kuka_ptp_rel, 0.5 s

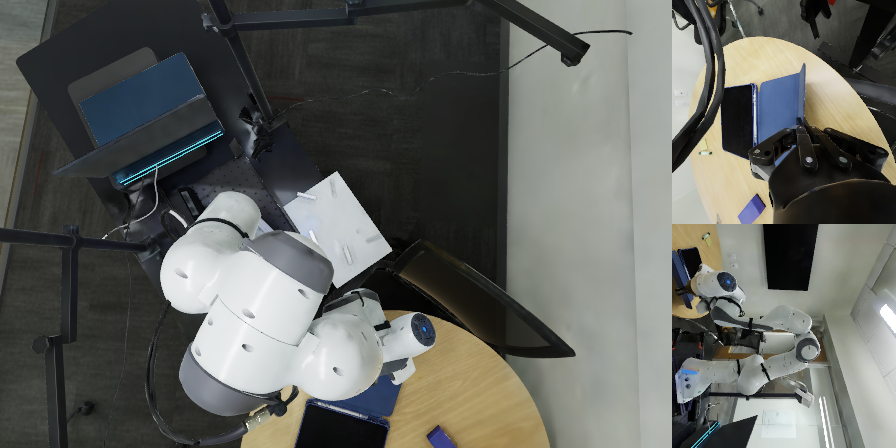R joints 27 19 -4 -143 -53 141 33, 408 79 40, 10 -53 -84, -56 67 -49, 4. Camera 162 189 1067, -10 6 -99, 57 82 -1

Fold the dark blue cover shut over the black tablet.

PTP_REL {A1 -4.41, A2 -6.19, A3 -0.49, A4 0.38, A5 6.71, A6 -1.94, A7 -13.33}
GRIP(0.4)
